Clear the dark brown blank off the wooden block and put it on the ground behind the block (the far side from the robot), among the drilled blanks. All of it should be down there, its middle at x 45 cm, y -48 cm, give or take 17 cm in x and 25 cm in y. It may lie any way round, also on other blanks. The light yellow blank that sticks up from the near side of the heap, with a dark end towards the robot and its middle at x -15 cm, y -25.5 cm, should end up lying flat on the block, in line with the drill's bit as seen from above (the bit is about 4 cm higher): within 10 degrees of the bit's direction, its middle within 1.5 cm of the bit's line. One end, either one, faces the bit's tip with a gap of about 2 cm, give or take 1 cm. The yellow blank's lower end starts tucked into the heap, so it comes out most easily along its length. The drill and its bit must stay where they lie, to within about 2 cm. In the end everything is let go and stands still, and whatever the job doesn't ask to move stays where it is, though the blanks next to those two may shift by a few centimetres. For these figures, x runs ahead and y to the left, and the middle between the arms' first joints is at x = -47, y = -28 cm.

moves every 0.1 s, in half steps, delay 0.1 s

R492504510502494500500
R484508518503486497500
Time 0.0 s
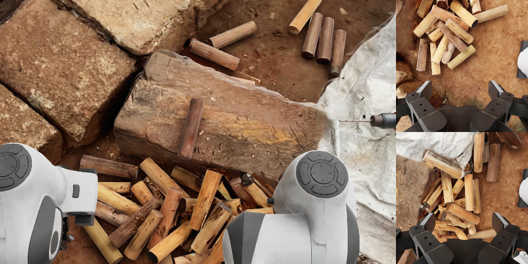C571 R541754292500600499501499400085e540669174 L439752296503600500498500400085e434669177

R467516539507474494500
R454524553508462492500
R444532566510454489500
R442536572510450489500
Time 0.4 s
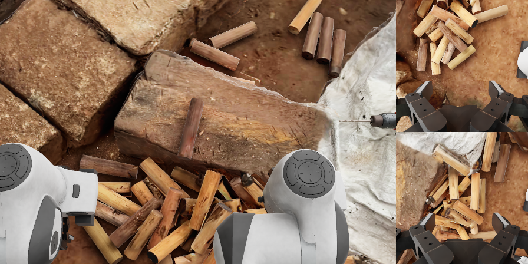C571 R537755297502600504512504401085e541668176 L439752296503600500498500400085e434669177

R441538577512448489494
R441536579511448487494
R439536579511448487494
R438536582509448487500
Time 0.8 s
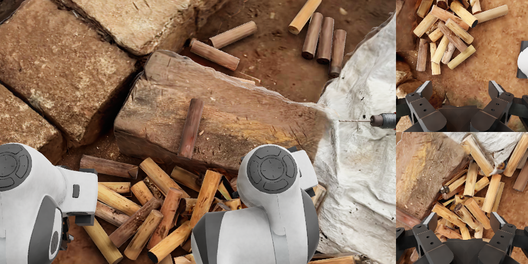C571 R528759306505599512536510407079e542665184 L439752296503600500498500400085e434669177

R438536582509450487500
R437538584508454490500
R446534573506462490500
R444536574506460490500
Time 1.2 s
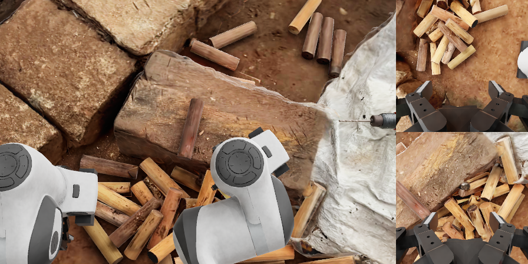C571 R519763317506598520556513418077e541662195 L439752296503600500498500400085e434669177

R443538576508458490500
R452532562506464492500
R450538564508462492494
R447540567508458492494
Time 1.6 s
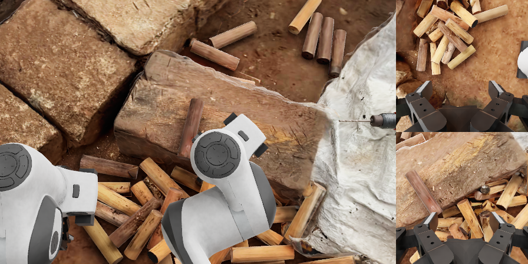C571 R512767326506597525570514430076e539661206 L439752296503600500498500400085e434669177

R444544572510452489494
R443548568510452489500
R456540554508462492500
R462538547506466492500
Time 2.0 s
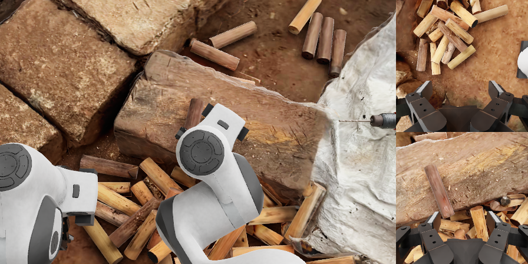C571 R505772334505595532584514447069e537661215 L439752296503600500498500400085e434669177

R467534541506466492500
R469530539506468492500
R473526532505474495500
R476524527505476495500
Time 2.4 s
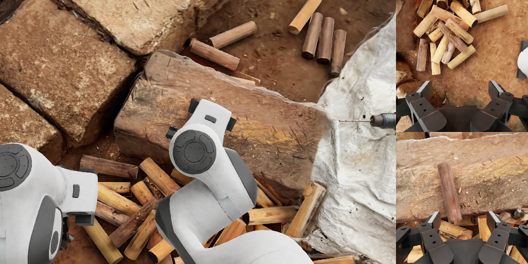C571 R501776339503593536591512460069e535662222 L439752296503600500498500400085e434669177

R479522524505478497500
R481522521505478497500
R483522521505480497500
R485522520503480495500
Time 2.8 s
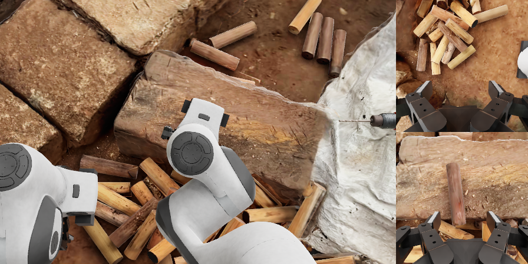C571 R498778342501592538594512469069e535663226 L439752296503600500498500400085e434669177

R486522520503480495500
R488518519503484497500
R491514515503488497500
R495512512501492498500
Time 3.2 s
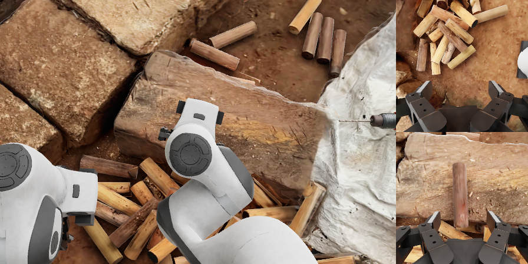C571 R496779343499592540596511476069e534663228 L439752296503600500498500400085e434669177

R499510511
R499508511
R498508509
R500508508
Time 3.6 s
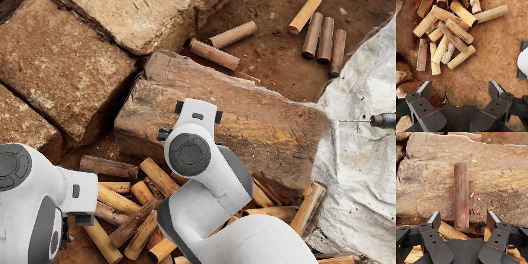C571 R496780344499592540597510478069e534663230 L439752296503600500498500400085e434669177

R501506506
R501504504
hold
hold
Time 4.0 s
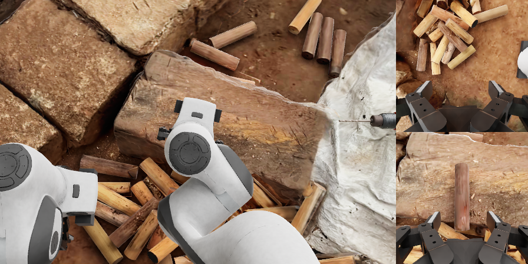C571 R496781344499592540597510479069e534664231 L439752296503600500498500400085e434669177

hold
hold
R500518506500500500493
R498540515500502500493
R497558521500502502490
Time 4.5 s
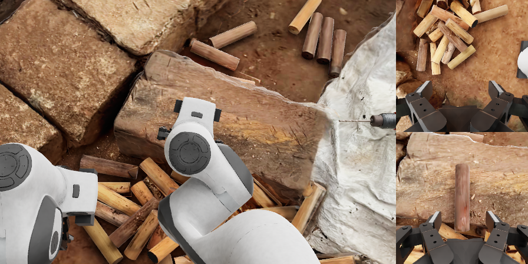C571 R496781345499592540597510480064e534664232 L439752296503600500498500400085e434669177

R496566526499504502495
R494564526499506502500
R493548522499506502500
R491536521499506504495
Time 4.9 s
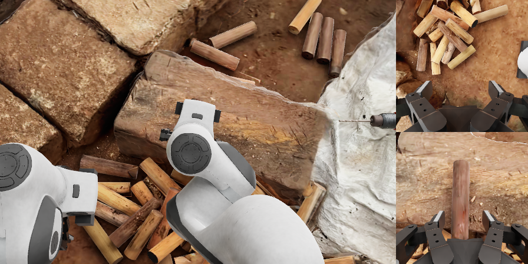C571 R496790347499592540598509481057e533666239 L439752296503600500498500400085e434669177

R490528517501506504495
R491522515500506502495
R493522512500506502500
R490520511500506502500
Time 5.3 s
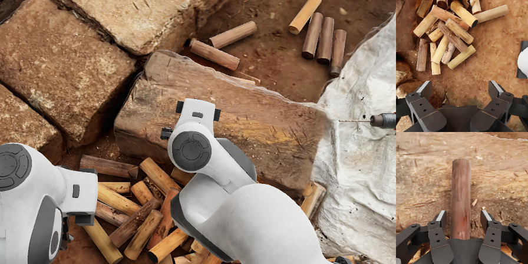C571 R496794350499592540598509481052e533669244 L439752296503600500498500400085e434669177

R490520511500506502500
R490520509500506502500
R490514509500506502500
R491510506501506504500
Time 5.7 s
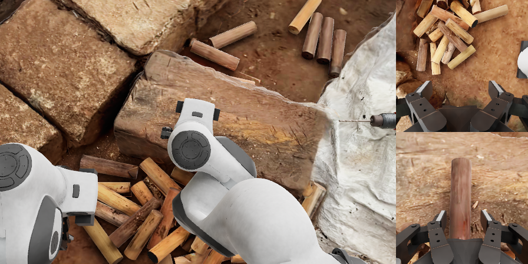C571 R496797351499592540598509481052e532670247 L439752296503600500498500400085e434669177

R491504504501506504500
R492502502500506502500
R492500500500506502500
R494500500500506502500
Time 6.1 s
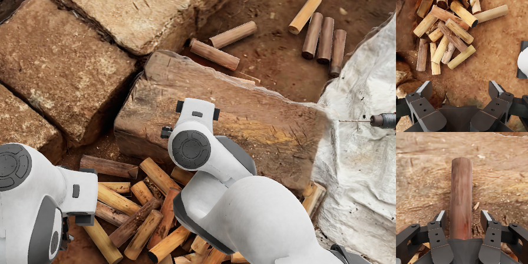C571 R496798352499592540598510480052e532671248 L439752296503600500498500400085e434669177

R494500500
hold
hold
hold
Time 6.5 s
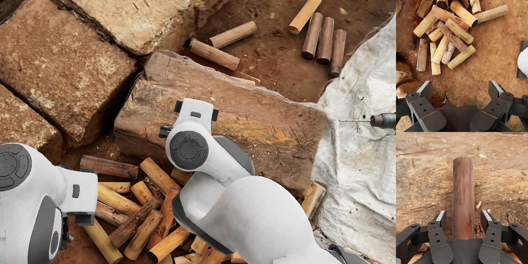C571 R495798352499592540597511478052e531671248 L439752296503600500498500400085e434669177

hold
hold
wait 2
R500500500500500500460
R500500500500500500460
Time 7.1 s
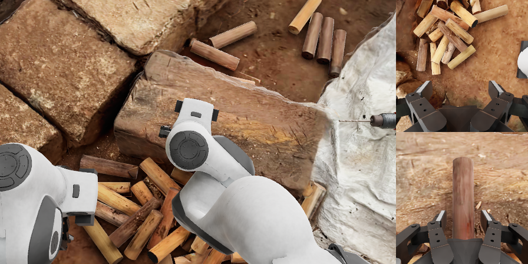C571 R495798352499592540597511478050e531671248 L439752296503600500498500400085e434669177

R500500500500500500460
R500500500500500500461
R502500500500500500469
R502500500500500500469
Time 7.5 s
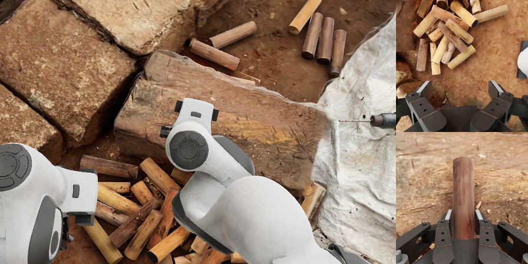C571 R495798352499592540597511478032e531671248 L439752296503600500498500400085e434669177

R502500500500500500469
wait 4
R505480503
R508460506498502499490
R527428526
R542400543495502495490
R558408558495500495490
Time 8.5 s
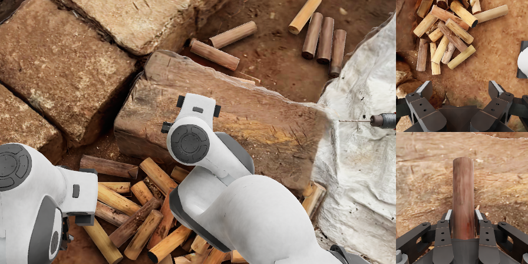C571 R497795354500592539596510476032e532670248 L439752296503600500498500400085e434669177

R563428562495500495490
R563456562495498497490
R541480539496496499490
R536494545494496500490
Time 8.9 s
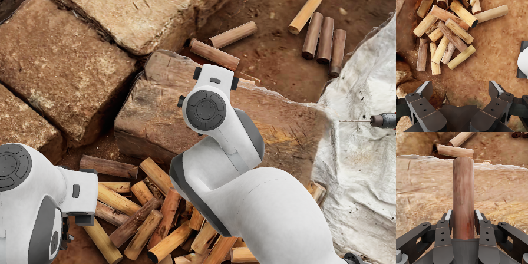C571 R508784364503592538596508473032e535669246 L439752296503600500498500400085e434669177

R535504551494496500490
R543504563492496500490
R532504554494496501490
R535502559494498501490
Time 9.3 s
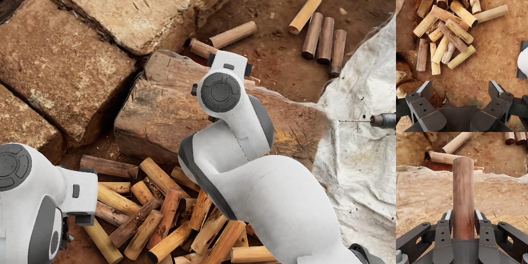C571 R515785371505593537596506472032e537671250 L439752296503600500498500400085e434669177

R538502563494498501490
R544502569494498501490
R531500556496496501490
R535500559496496501490
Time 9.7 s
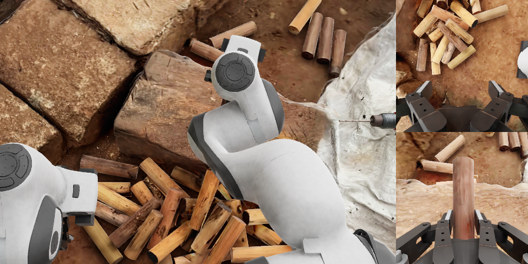C571 R523785379507593535596504471032e538675256 L439752296503600500498500400085e434669177

R538502563494496501490
R547500573494496501490
R534498560495496503490
R536502563497496503490
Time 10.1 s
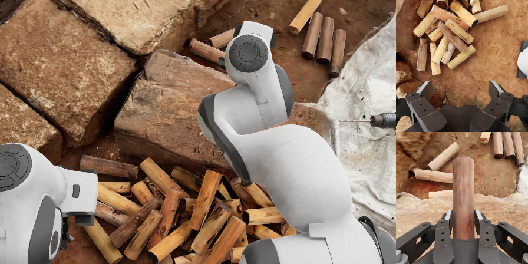C571 R532786388508594533595502470032e541680262 L439752296503600500498500400085e434669177

R539504566495496503490
R545506573494496501490
R532502560495496503490
R535512563497498503490
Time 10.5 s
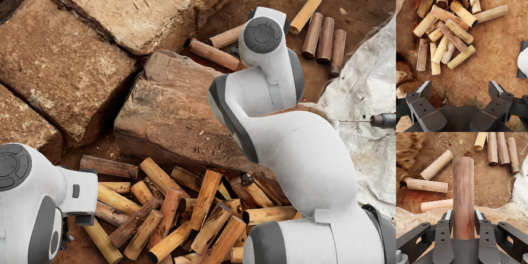C571 R538787395509594532595501469032e543684267 L439752296503600500498500400085e434669177

R535520565495498503490
R541526572495498503490
R529520559497496503490
R529530559497496503490
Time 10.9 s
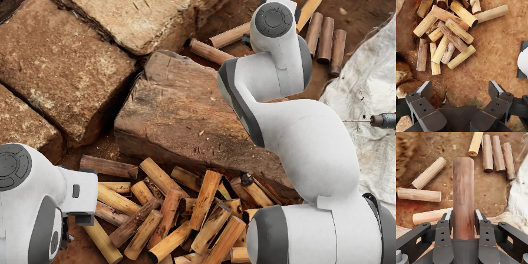C571 R545791403511595530595499468032e545691274 L439752296503600500498500400085e434669177

R529542559497496503490
R532552562497496503490
R521538550497496505490
R518550547499494504490
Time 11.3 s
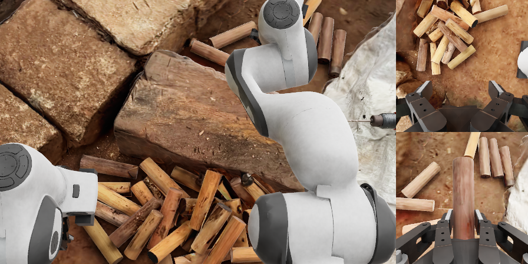C571 R551798409512595528594498467032e546700280 L439752296503600500498500400085e434669177

R515558542500494506490
R515568542500494506490
R509550535500494506490
R506558532501496506490
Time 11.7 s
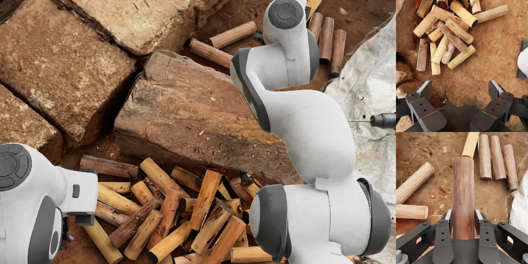C571 R554808413512595527594497467032e548709284 L439752296503600500498500400085e434669177

R503562528503496505490
R501574529503494505490
R498554525503494505490
R498560525503494505490
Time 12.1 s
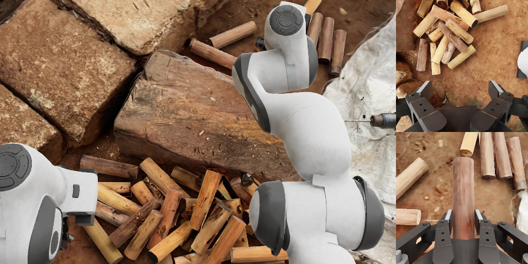C571 R556819414512596526594497467032e549717288 L439752296503600500498500400085e434669177

R496564526505494505490
R496566524505494505490
R496554524505494503490
R495548522505496503490
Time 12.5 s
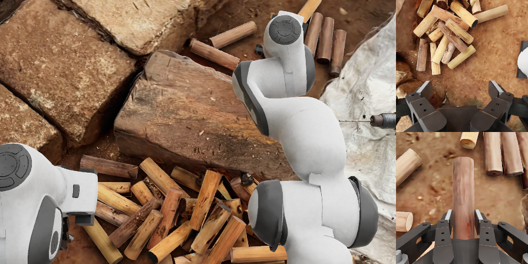C571 R556830415511596526594498467032e549725290 L439752296503600500498500400085e434669177

R496538524505496503490
R496530524507496502490
R496526524507496502490
R495520522505496503490
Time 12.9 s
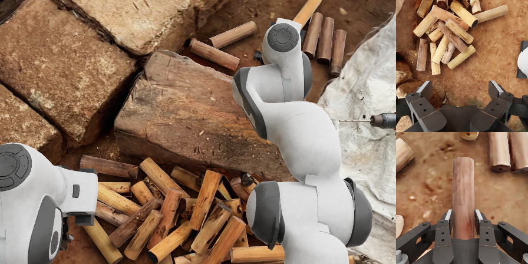C571 R557839415511596526594498467032e549733291 L439752296503600500498500400085e434669177

R495514520505496503490
R495510520505496503490
R495508520505494503490
R494508518505494503490
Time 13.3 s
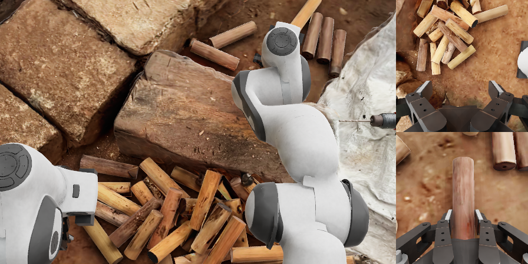C571 R557842416511596526594498467032e549736291 L439752296503600500498500400085e434669177

R494508518505494503490
R494502518505496503490
R494502516505496503490
R493500514505496503490
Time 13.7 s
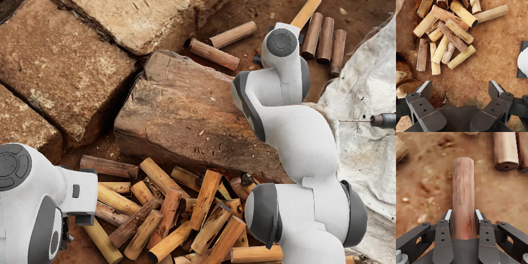C571 R557844416511596526595498467032e549738292 L439752296503600500498500400085e434669177

R493500514505496503490
R493500512503496503490
R493500512503496503490
R495498512503496503490
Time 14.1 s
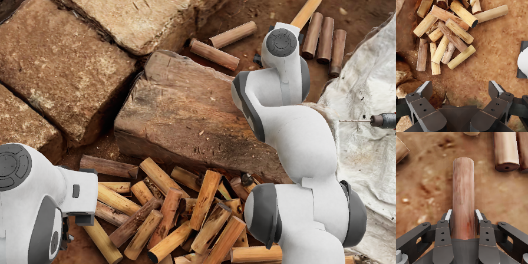C571 R557844417511596527595498468032e549739292 L439752296503600500498500400085e434669177

R494498510
R497498505
R499498502
hold
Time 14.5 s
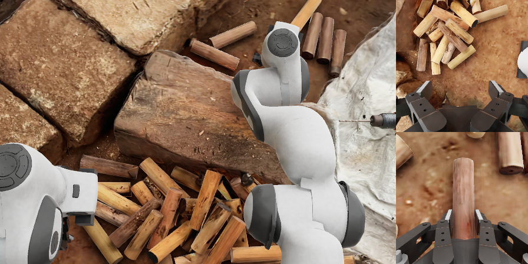C571 R556844418509595528595500469031e548740292 L439752296503600500498500400085e434669177

hold
hold
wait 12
R500498498500500500525
R500498498500500500525
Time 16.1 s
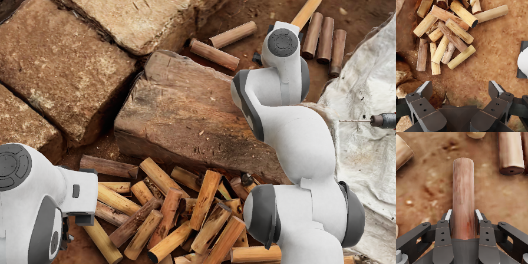C571 R556844418509595528595500469031e548740292 L439752296503600500498500400085e434669177

R500498498500500500525
R500498498500500500517
R500498498500500500508
hold
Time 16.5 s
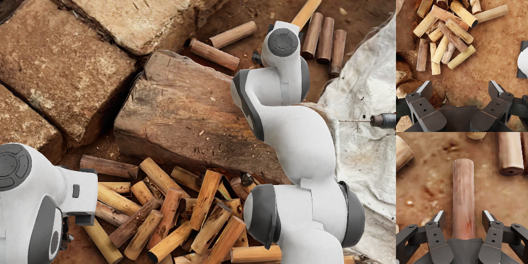C571 R556844418509595529595500469056e548740292 L439752296503600500498500400085e434669177

hold
R499502496
R499502496
R499502496
R499502496
hold
R499480496498502500500
R499458494
R496418491497506505500
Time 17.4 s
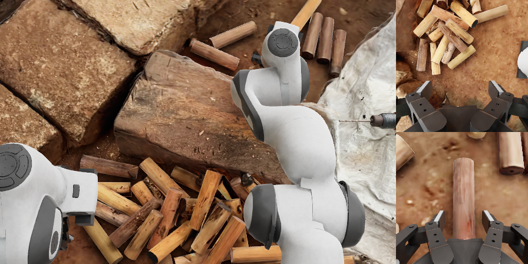C571 R556843418509595529595500469056e548739292 L439752296503600500498500400085e434669177

R494386483493510506500
R492360475490514509500
R488348468488516511500
R482346461487516514500
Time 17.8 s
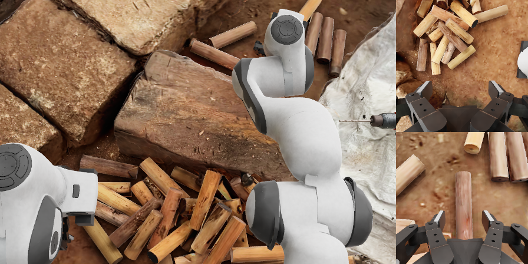C571 R556828419509596528594501467056e548728290 L439752296503600500498500400085e434669177

R478350454487516514500
R473360441487516514500
R466366430487518514500
R455382410485518514500
